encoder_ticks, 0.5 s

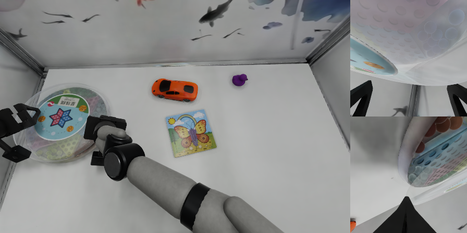R joints -46 -11 -73 -53 -74 2 -36, 545 209 57, 60 33 -73, 3 90 43, 0. L joints -32 56 -29 -71 -96 -31 -8, 552 461 82, 64 7 -76, -32 93 -19, 90. Camera 350 -4 551, 39 -2 -92, -1 -100 1
1528,1927,1217,1447,1203,2075,1633,0,1689,2680,1718,1242,956,1696,1952,90

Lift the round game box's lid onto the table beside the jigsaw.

1508,2034,1171,1294,1245,2134,1605,0,1713,2745,1674,1120,1031,1740,1902,89
